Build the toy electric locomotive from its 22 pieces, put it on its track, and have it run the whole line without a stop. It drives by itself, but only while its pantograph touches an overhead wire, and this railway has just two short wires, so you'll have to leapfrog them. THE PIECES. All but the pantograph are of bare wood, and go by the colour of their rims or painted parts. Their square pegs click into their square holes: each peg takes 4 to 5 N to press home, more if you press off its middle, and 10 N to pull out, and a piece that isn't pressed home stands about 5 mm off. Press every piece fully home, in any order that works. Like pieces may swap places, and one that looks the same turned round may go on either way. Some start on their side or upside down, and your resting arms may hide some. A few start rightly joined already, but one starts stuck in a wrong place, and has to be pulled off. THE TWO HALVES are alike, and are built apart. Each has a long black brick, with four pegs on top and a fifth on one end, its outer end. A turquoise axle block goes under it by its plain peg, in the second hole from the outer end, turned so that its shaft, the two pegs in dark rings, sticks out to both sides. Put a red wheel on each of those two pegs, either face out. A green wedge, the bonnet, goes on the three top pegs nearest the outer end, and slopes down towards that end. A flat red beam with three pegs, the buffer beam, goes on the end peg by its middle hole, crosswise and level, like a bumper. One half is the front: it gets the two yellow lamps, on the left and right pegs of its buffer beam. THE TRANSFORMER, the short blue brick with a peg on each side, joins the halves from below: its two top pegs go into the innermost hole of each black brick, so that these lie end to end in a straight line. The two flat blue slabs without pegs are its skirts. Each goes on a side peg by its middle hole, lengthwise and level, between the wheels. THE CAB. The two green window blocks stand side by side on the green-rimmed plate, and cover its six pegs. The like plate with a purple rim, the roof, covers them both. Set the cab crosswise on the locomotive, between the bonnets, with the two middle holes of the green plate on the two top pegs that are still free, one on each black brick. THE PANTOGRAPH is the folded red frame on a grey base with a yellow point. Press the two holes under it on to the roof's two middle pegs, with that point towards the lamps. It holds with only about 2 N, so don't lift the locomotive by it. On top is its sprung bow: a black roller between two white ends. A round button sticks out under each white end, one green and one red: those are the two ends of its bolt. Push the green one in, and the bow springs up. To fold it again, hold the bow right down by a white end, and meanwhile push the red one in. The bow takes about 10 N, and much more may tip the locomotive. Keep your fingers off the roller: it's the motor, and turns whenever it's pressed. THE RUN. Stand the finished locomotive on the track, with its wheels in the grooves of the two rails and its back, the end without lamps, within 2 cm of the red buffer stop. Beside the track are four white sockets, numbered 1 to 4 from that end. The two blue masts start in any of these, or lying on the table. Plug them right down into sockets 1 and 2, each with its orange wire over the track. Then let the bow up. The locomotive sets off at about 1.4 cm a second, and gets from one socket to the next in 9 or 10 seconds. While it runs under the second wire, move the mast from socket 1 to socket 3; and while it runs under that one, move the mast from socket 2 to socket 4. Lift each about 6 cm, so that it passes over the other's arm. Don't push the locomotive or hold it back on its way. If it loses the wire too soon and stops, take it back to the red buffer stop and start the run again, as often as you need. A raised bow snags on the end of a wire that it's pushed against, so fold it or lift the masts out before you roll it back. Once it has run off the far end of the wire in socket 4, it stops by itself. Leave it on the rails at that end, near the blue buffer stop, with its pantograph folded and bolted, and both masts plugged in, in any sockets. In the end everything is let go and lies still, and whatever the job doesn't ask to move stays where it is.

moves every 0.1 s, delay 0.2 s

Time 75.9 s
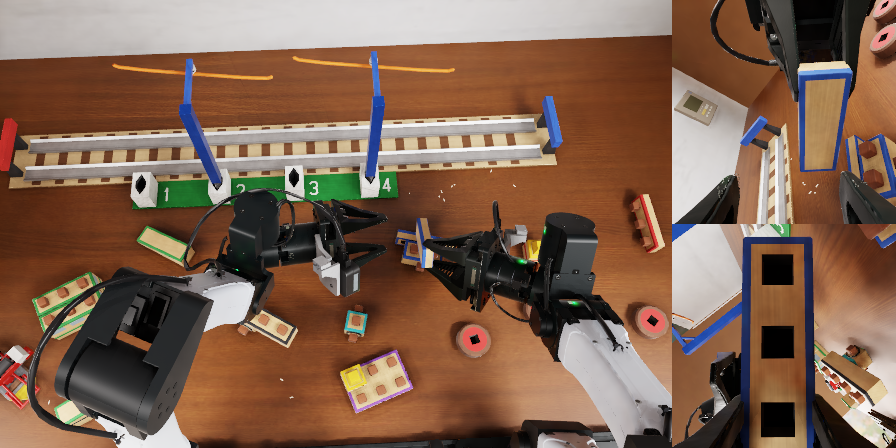C569 R531690315416534541500577436031 L517688322598512515500580439050

R501497502 L504504496
R501497502 L502501496
R501497502 L501500496
R501497502 L501500496
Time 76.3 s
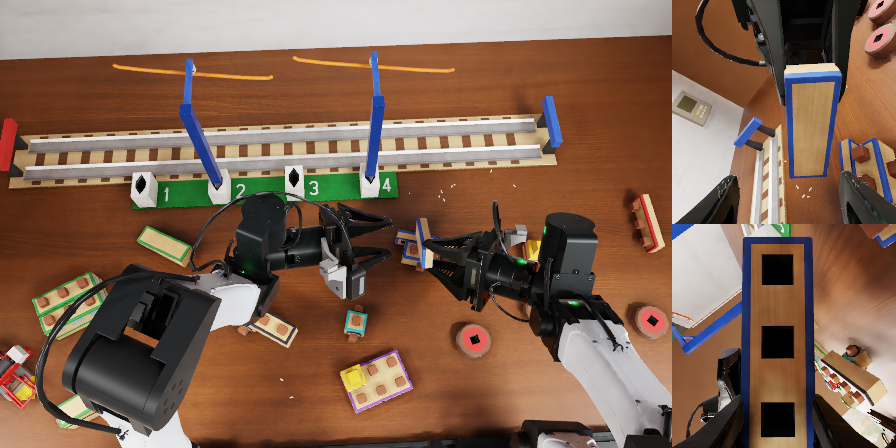C569 R531690315415534541501577437031 L519690322598513515499579439050

R501497502 L501500496
R501497502 L501500496
R500497502 L501500496
R500497502 L501501496
R500497502 L500501496
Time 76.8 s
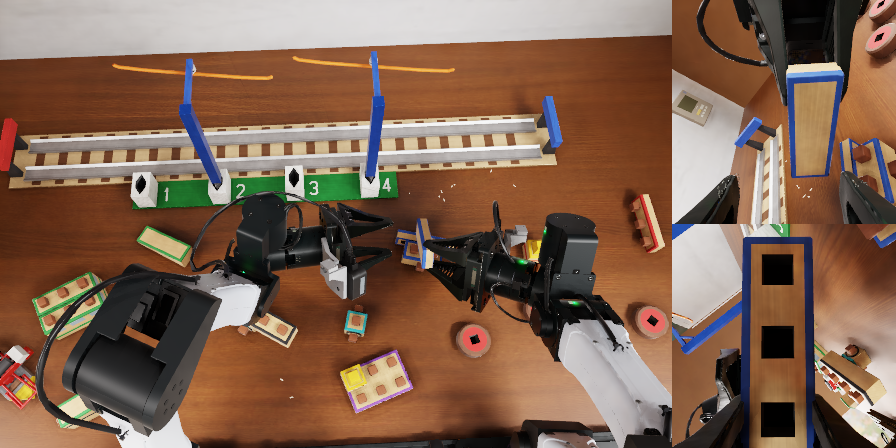C569 R531690315416534541501577437031 L519690322598513515499579439050

R500497502 L500502497
R500498502 L500502497
R500498502 L500502497
R500498501 L500502497
R500498501 L499502497
R500498501 L499502497
R500498502 L499502497
R500498501 L499502497
R500498501 L499502497
L499502497
R500498501 L499502497
L500501498
hold
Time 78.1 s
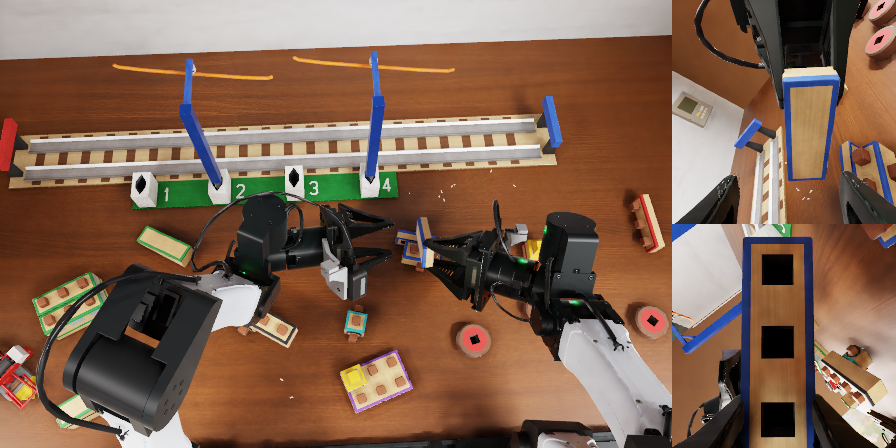C569 R531690316416534541501578437031 L519690321598512515499579439050

hold
L502502499
L505503499
L509506500499499501500
L512508501
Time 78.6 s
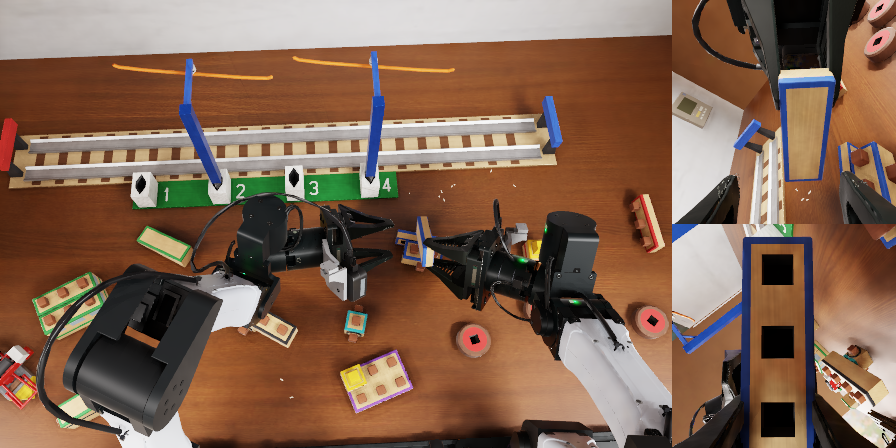C569 R531690316416534541501578437031 L519690321598512514499579439050

L516508504499496501500
L518508506499495501500
L514504508499495501500
L513500511501495500500
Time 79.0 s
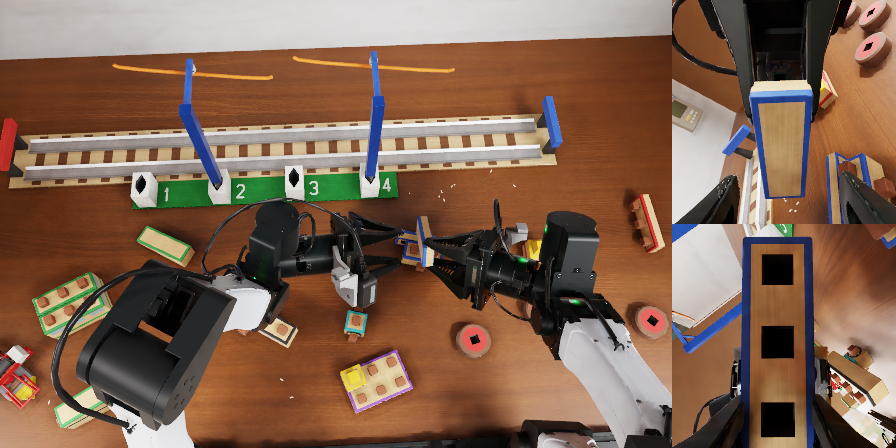C569 R531690316416534541501578437031 L524693319598514513498578437050

L512497513502496500500
L513497513502496500500
L512496512502497500500
L509496511501497500500
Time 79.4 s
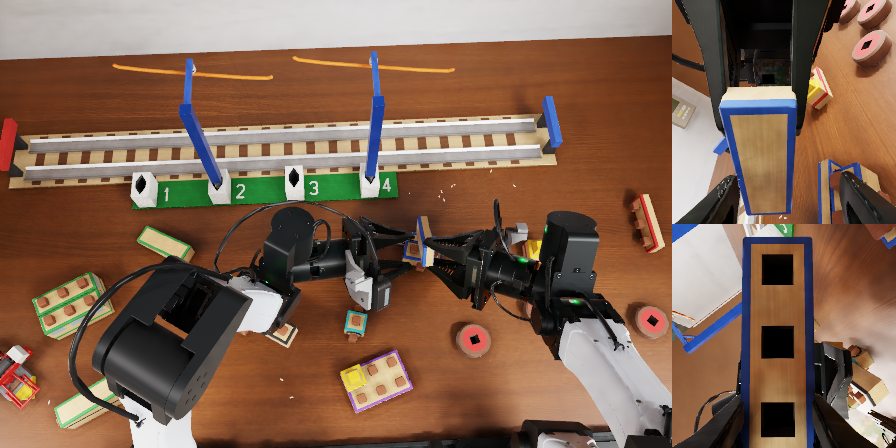C569 R531689316416534541501578437031 L527695319598515514498577436050

L508497510501497499500
L509497510
L511497510
L510495509
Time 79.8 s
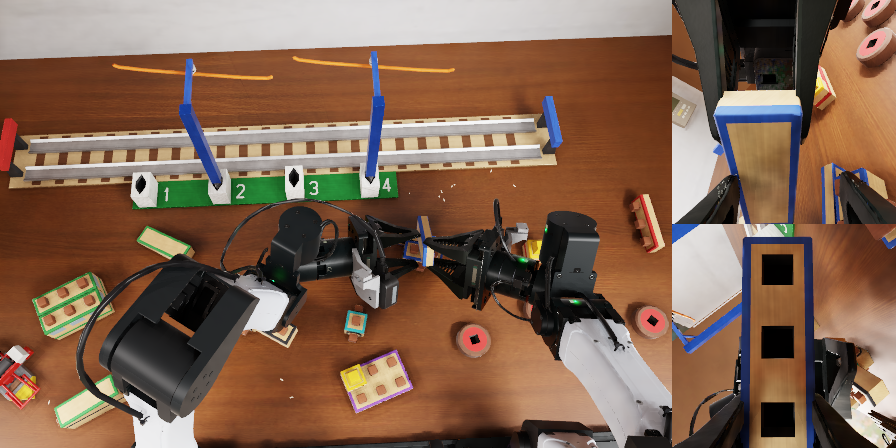C569 R531689316416534542501578437031 L529696320598515516498576435050

R498499499 L509494508
R498499499 L507494507
R498499498 L507494506
R498499498 L506494506
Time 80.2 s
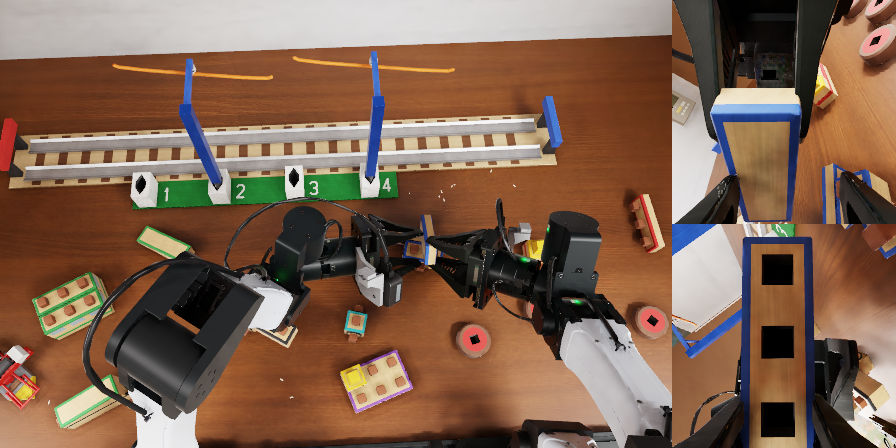C569 R532690317417535543500578437031 L531696320597515516499576435050

R498499498 L506494506
R498499498 L506494506
R498499498 L506494506
R498499498 L506494506
R497499498 L506494506
R496500497 L504495504
R496500496 L503495503
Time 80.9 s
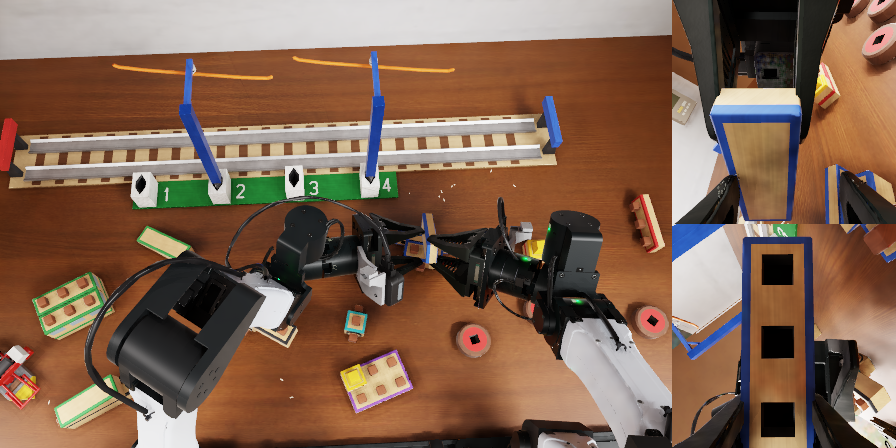C569 R533690317417535544500578437031 L531696321597515517499576435050

R496501495500497502490 L503495502
R496501495500497502490 L503496502
R496501495499497502490 L503495502
R495501494499497502490 L503496501
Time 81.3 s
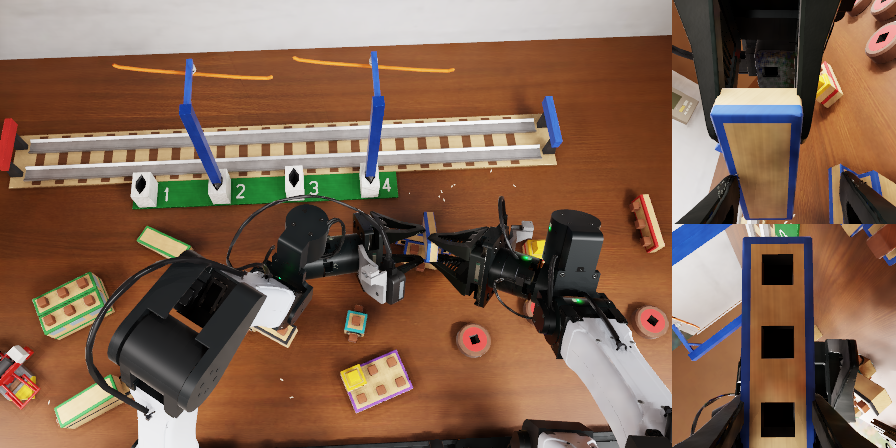C569 R533689318418535544500578438031 L531696322597515517500577436050

R495501494499497502490 L503496501
R495501494499497502490 L503496501
R495501494499497502490 L503496501
R495501494499497502490 L503496501
R495501494499497502490 L503496501
R495502494499497502490 L502497501
R495502494498497502490 L502497500
R495502493498497502490 L502498500
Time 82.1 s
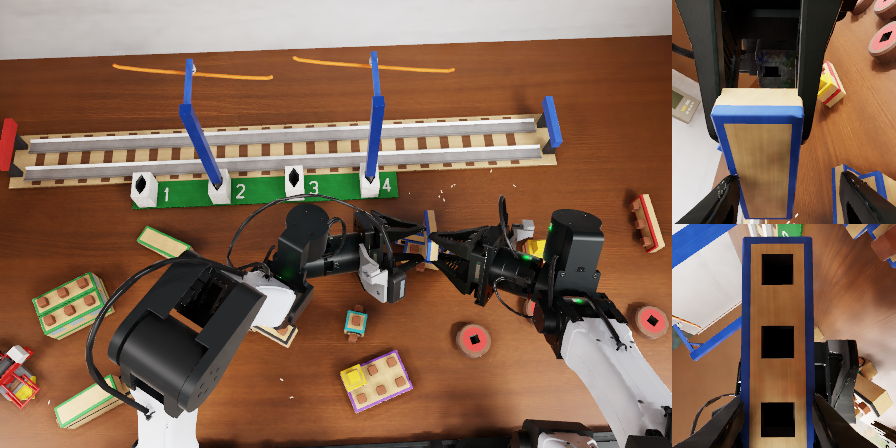C569 R533689318418535545500579439031 L532695322597515518500577436050

R495502493498497502490 L502498499
R495502493498497502490 L502498499
R495502493498497502490 L502498499
R495503493498497502490 L502498499
R495502493498497502490 L502498499
R495502493498497502490 L502498499
R496502493498497502490 L502498499
R496502493498497502490 L502498499
R495502493498497502490 L502498499501501500460
R495502493498497502490 L502498499501501500460
R495499494499497502490 L501501495500502501471
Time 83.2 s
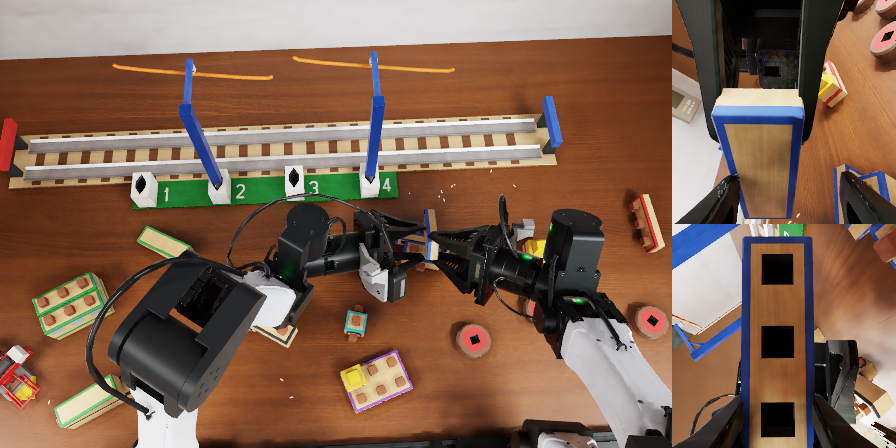C569 R533689318418535545500579438031 L532695323597514519501577437039

R494501493498496502490 L501498496501502500488
R494502492497496503490 L500496497
R494502492497496503490 L500495498503501499500
R494502492497496503490 L500495498503501499500
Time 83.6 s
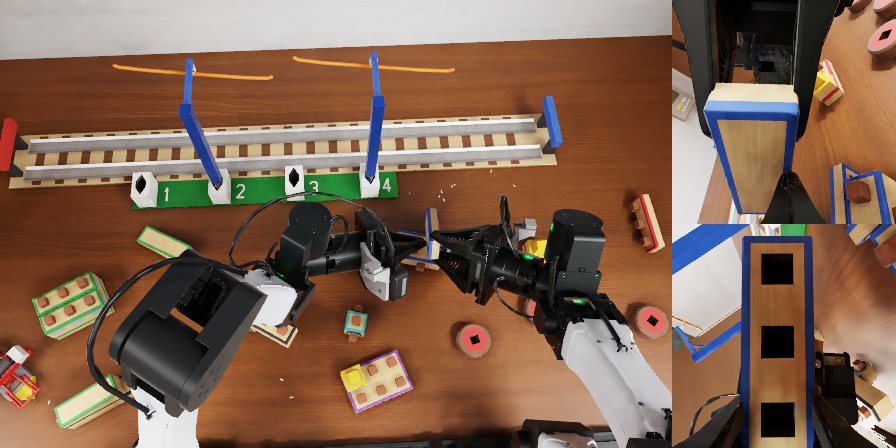C569 R534689318419535546500580440031 L532696322597516518499576435000

R494502492497496503490 L500495498503501499500
R494502492497496503490 L500495498
R494502492497496503490 L500495498503501499500
R494502492497496503490 L500495498503501499500
R494503492497496503490 L500495498503501499500
R494502492497496503490 L500495498
R494502492497496503490 L500495498
R494502492497496503490 L500495498
R494503492497496503490 L500495498
R494503492497496503490 L500495498
R494503492497496503490 L500495498
R494502492497496503490 L500495498
R494503492497496503490 L500495498
R494503492497496503490 L500495498
R494503492497496503490 L498495498
R494503492497496503490 L495496498502501499500
R494502492497496503490 L491496498
R494503492497496503490 L488496497501501500500
R494503492497496503490 L484496497
R494503493497497502490 L481496497
R495504494497497502490 L479497496501499500500
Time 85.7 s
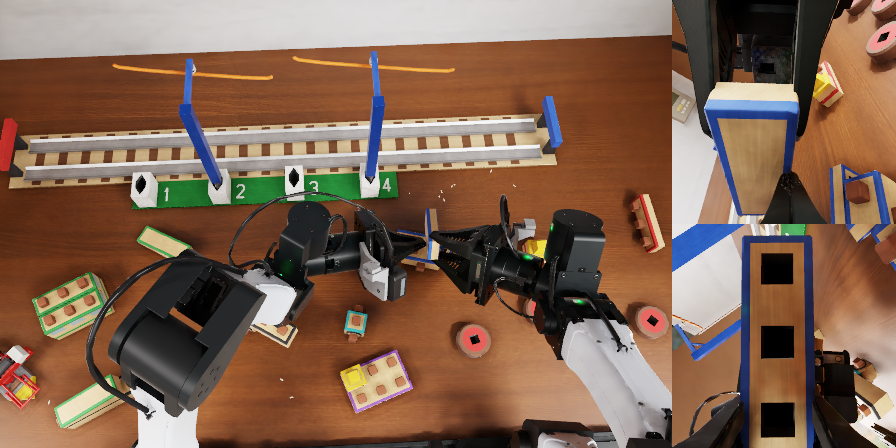C569 R533689318418534546500580440031 L532696322597516517499576435000

R497504495497498501490 L478497496
R499505496497499501490 L478497497
R501506499 L479498498
R503507501498502498490 L479496498
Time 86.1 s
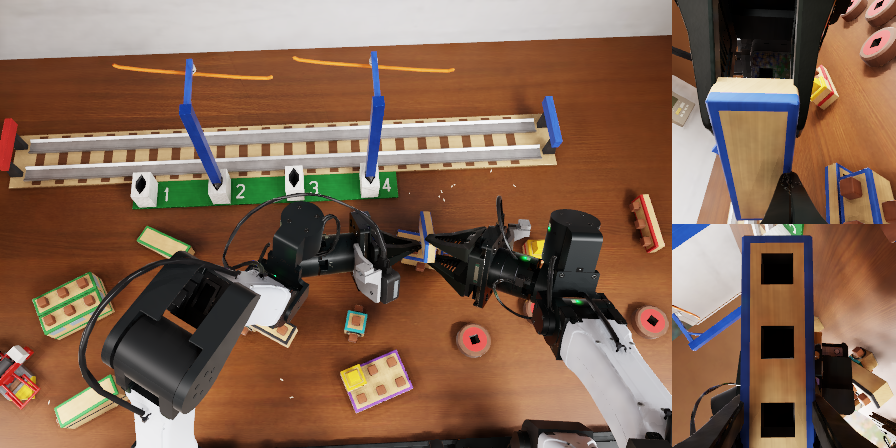C569 R532688316415532542500579439031 L530695321598515515498575434000

R504509503498504497490 L478496498
R506509505498505497490 L478496498
R508510507498506496490 L481497497
R509511508498507496490 L484500495
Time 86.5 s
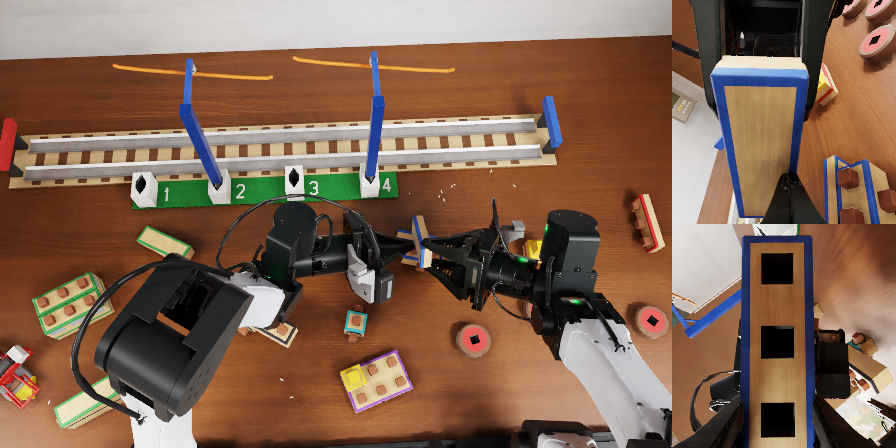C569 R530687314413530538501579439031 L527695321598515516499575434000

R510511509498507495490 L485501495
R510511509498507495490 L485501495
R510511509498508495490 L485501495
R510511510499508495490 L485500496
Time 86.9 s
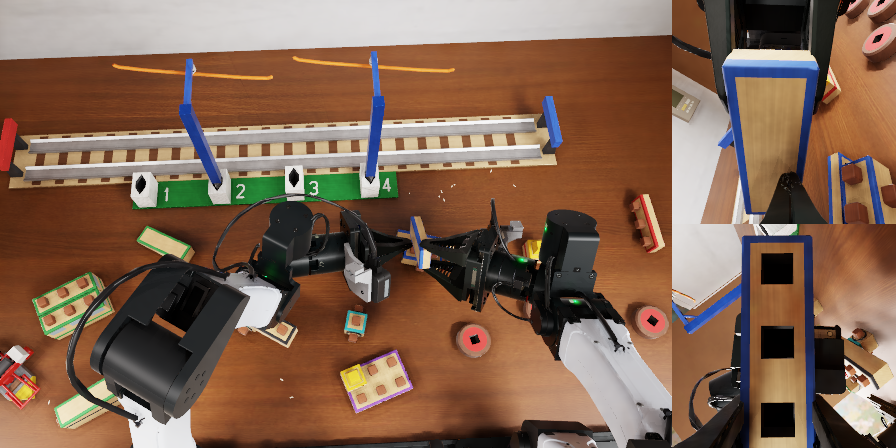C569 R529687314412530537501579439031 L526694321598515516499576435000

R510511510499508495490 L485500496
R510511510499508495490 L485500496
R510512509498508495490 L485500496
R510512509498508495490 L485500496
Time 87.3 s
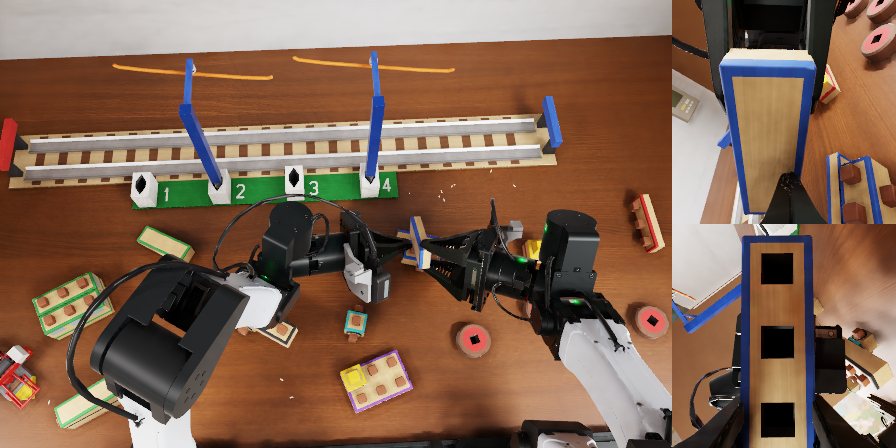C569 R529686314412529537501579439031 L526694321598515516499576435000

R510512509498508495490 L485500496
R510512509498508495490 L490499497
R510512509498508495490 L495500498
R510512509498508495490 L498501498
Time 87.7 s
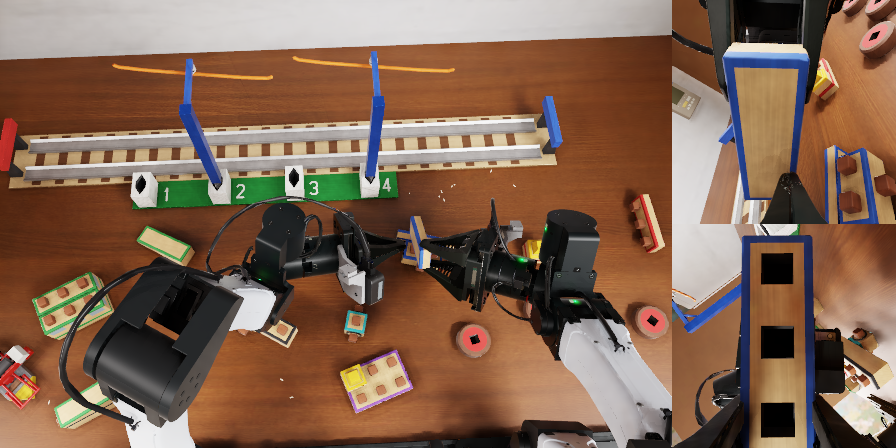C569 R529686314412529537501579439031 L524694321597515517500576435000

R509511508498507495490 L498501499
R507508507498505496490 L498501499
R505506505499504497490 L498501499
R504504504499503498490 L498501499
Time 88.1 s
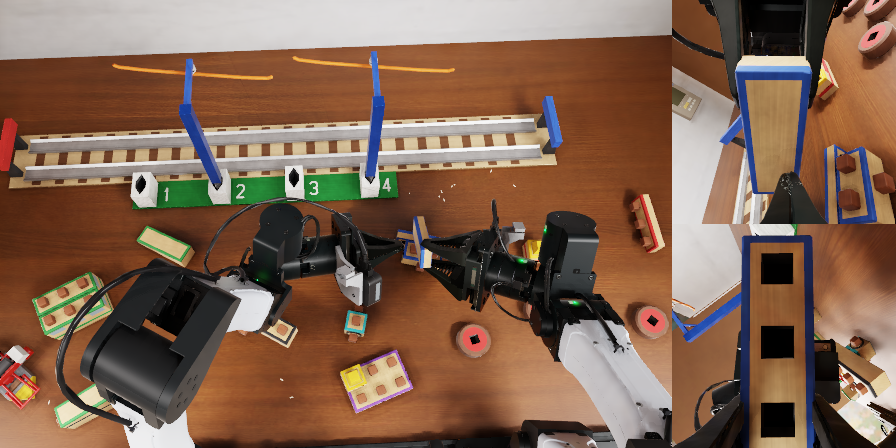C569 R530688315414532539501579438031 L523694320597515517499576435000

R503504503 L498501499
R503503503 L498501499
R503503502 L498501499
R503503502 L498500500
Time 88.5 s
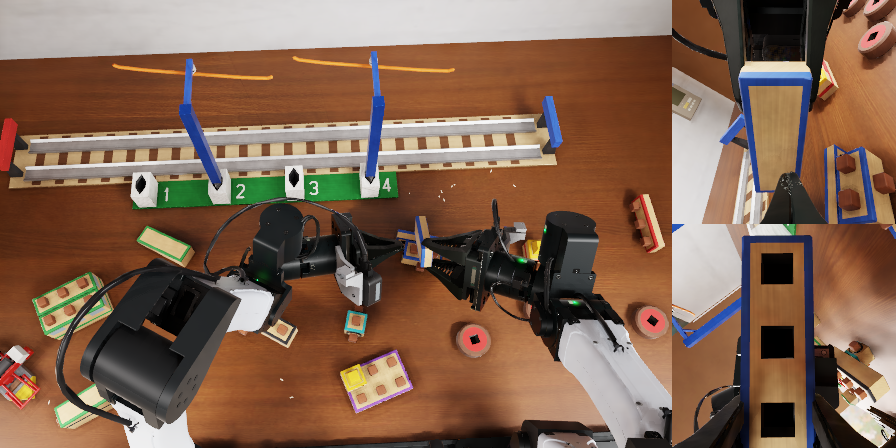C569 R531689315415533540501578438031 L523694320597515517499576435000

R503503502
R503503502
R503503502
R503502502
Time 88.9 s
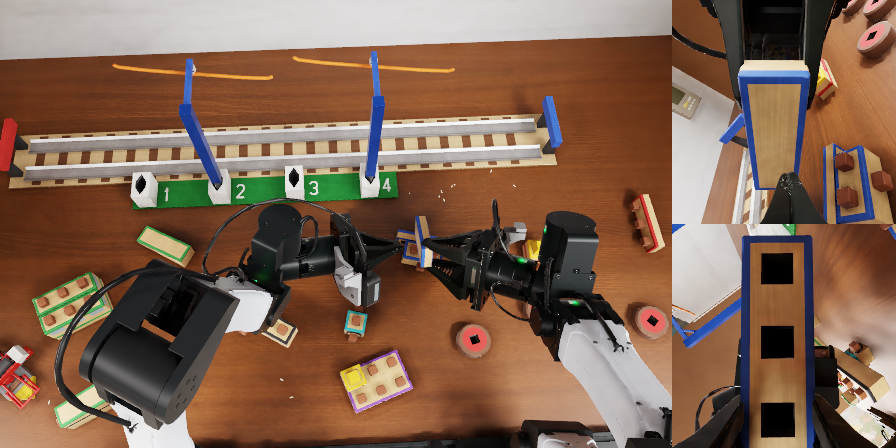C569 R531689315415533540501578438031 L523694320597515517499576435000

R502502502
R502501501
R502501501
R502501501
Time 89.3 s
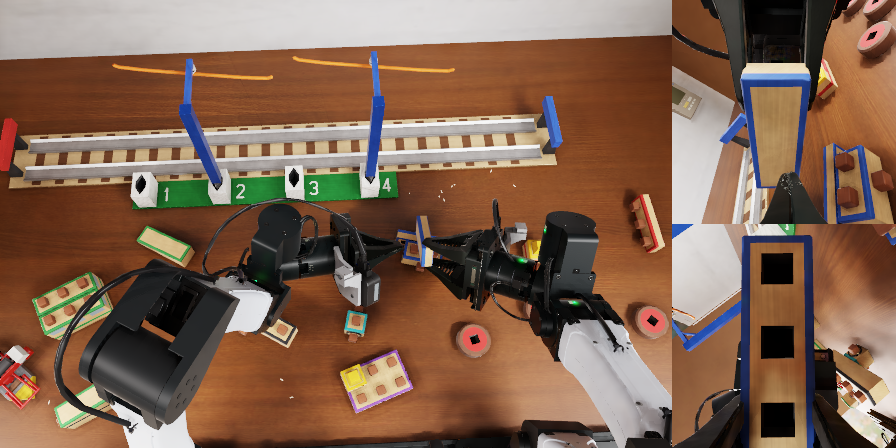C569 R531689316415534541501578438031 L523694320597515517499576435000

hold
hold
hold
hold
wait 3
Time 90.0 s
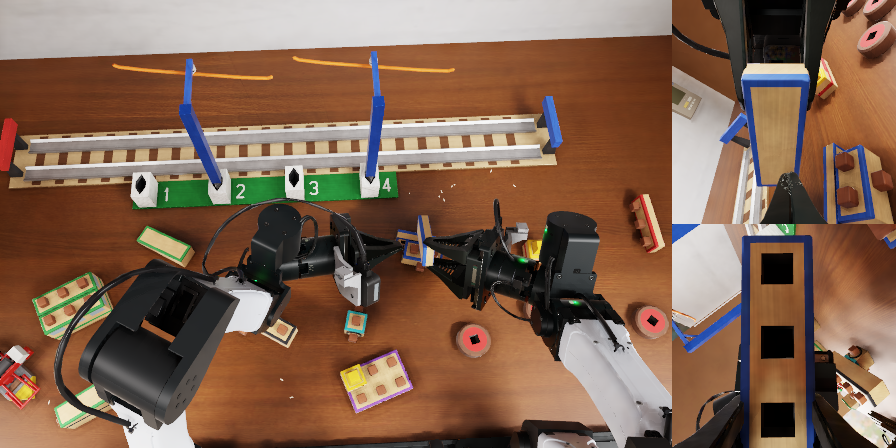C569 R531689316416534542501578438031 L523694320597515517499576435000

hold
L497500499499500500540
L494499499500500500540
L490498497500500500534
L487497496501501500511
L488497495501501500505
L489497496
